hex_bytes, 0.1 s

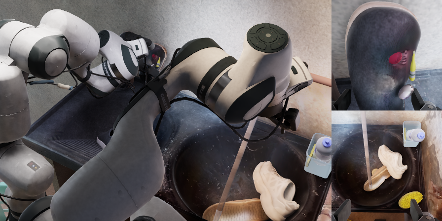R 239 674 730, 20 91 37, 87 1 -48, 89. L -70 957 1342, 40 75 53, 80 -1 -60, 89. Camera 1085, 0 65 76, 100 0 0

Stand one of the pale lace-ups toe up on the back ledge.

8008008008008008000048027FF7E0800800800000
